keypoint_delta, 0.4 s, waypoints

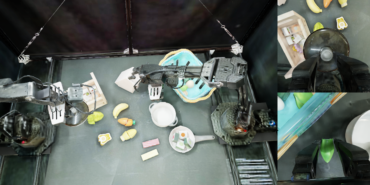R 109 929 419, 42 91 -5, -9 -1 -100, 29. L -262 766 272, 29 95 7, 20 1 -98, 26. Camera 973, 0 91 42, 100 0 0

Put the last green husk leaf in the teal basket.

R516362476478508491490505516 L500500500499500506501500494
